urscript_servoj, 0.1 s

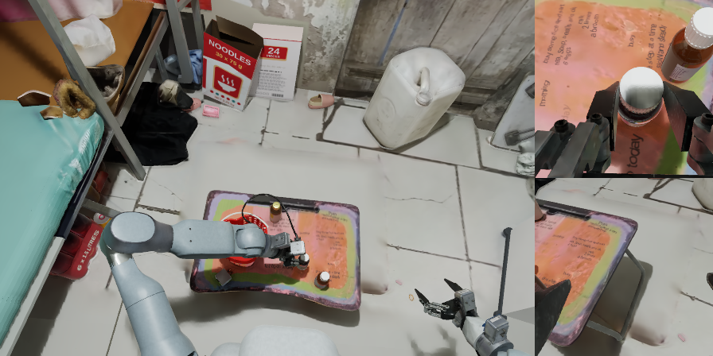R joints -133 50 110 121 53 -33 -51, 303 -457 289, 76 31 -57, 37 -93 -1, 101. L joints 141 57 -83 -109 -83 17 7, 399 -91 132, 10 -64 -76, -99 -14 -1, 32. Camera 57 42 1304, 49 2 -87, 8 -100 2
servoj([-2.3286, 0.8740, 1.9192, 2.1119, 0.9175, -0.5773, -0.8930]) # right
rq_move(0) # right
servoj([2.4522, 1.0008, -1.4435, -1.9110, -1.4429, 0.2961, 0.1148]) # left
rq_move(174) # left

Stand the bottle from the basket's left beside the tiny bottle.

servoj([2.4353, 1.0533, -1.4192, -1.8982, -1.3609, 0.2578, 0.2368]) # left
rq_move(213) # left
